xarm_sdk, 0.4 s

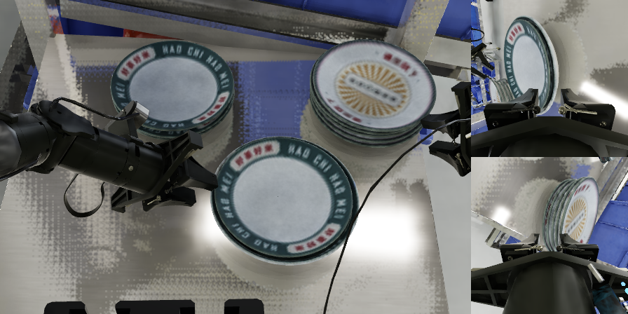R 403 -332 72, 61 46 -65, 52 39 76, 30. L 309 7 70, 11 -74 -66, -12 65 -75, 30. Camera -126 -13 762, 57 -4 -82, -1 -100 4
right.set_servo_cartesian([402.5, -332.1, 72.4, 130.3, 0.0, 126.8])
right.set_gripper_position(297)
left.set_servo_cartesian([308.7, 7.3, 70.0, -131.1, -0.9, -170.5])
left.set_gripper_position(296)

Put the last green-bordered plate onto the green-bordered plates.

right.set_servo_cartesian([339.4, -297.3, 88.6, 130.1, -1.0, 138.5])
right.set_gripper_position(301)
left.set_gripper_position(299)
